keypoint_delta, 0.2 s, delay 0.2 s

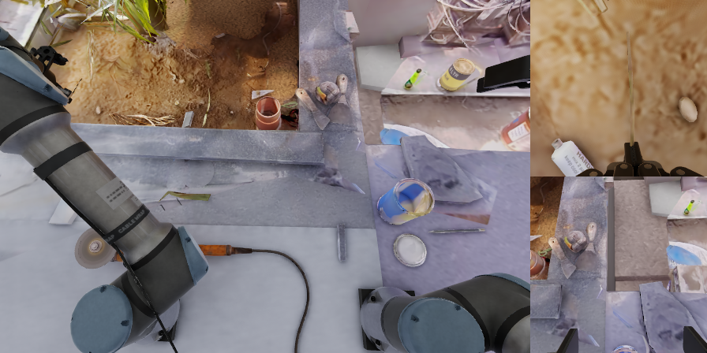R 376 335 285, 0 88 48, 100 2 -3, 88. L -752 796 636, -7 99 11, 93 10 -36, 2. Camera 767, -1 93 37, 100 1 0

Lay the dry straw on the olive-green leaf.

R500500500 L501451500496499502504500498
